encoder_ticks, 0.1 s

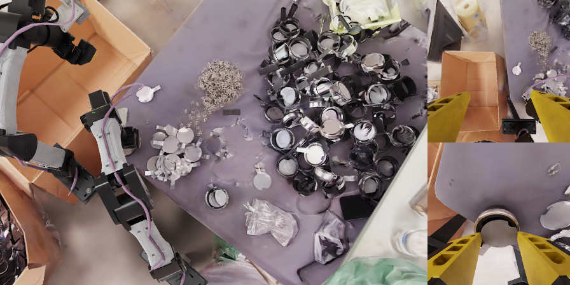R joints 64 125 97 -64 0 19, 176 147 42, -2 -3 -100, 72 -70 1, 56. L joints 30 86 105 -85 14 26, 288 340 316, 48 -1 -88, 2 -100 2, 94. Camera 134 -259 1240, 19 16 -97, 66 -76 0
2781,3471,3154,1315,2045,2259,56,2393,3024,3246,1084,2209,2340,94

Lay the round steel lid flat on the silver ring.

2785,3464,3154,1328,2047,2263,15,2393,3024,3246,1084,2209,2340,94
